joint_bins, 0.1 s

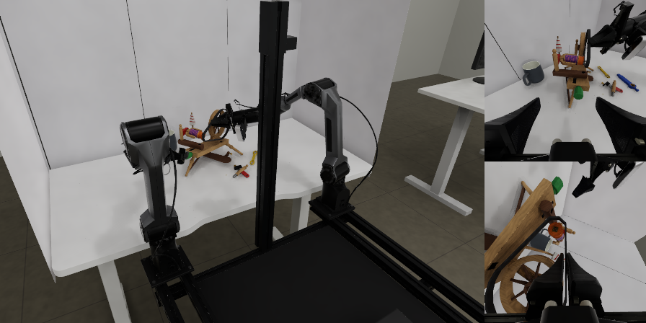R joints 17 102 -60 -69 -49 -63, 402 -30 188, 46 87 -20, -22 33 92, 3. L joints -3 78 -31 76 -41 -49, 328 165 140, 65 -64 -41, -71 -71 -1, 100. Camera -711 420 705, 77 -40 -50, -46 -89 0

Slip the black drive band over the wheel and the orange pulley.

128 128 128 128 128 128 6 128 128 128 128 128 128 255
